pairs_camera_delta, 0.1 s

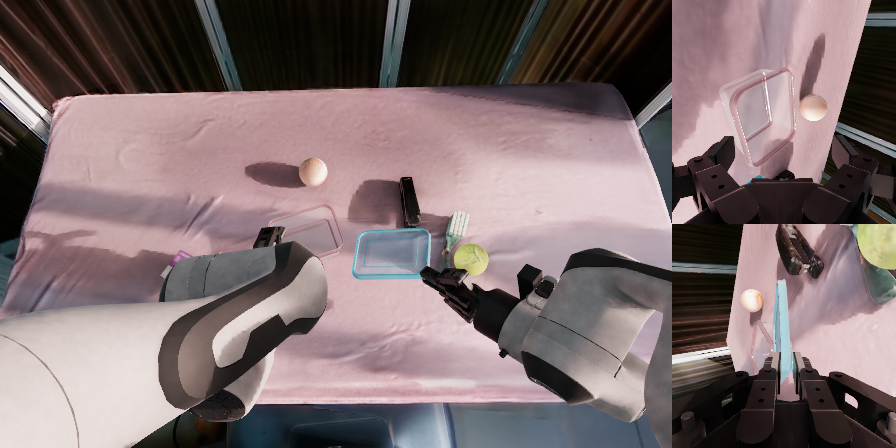R 168 95 747, -63 -35 69, 35 66 66, 11. L -88 53 747, 13 -42 90, -16 -90 -40, 85. Camera 846, -1 -40 -92

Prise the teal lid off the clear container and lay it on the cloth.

R: position x=+4 y=+19 z=+33 rotation rx=-0.3 ry=+1.0 rz=+0.2 grip=-11 | L: position x=+0 y=+0 z=+0 grip=+1
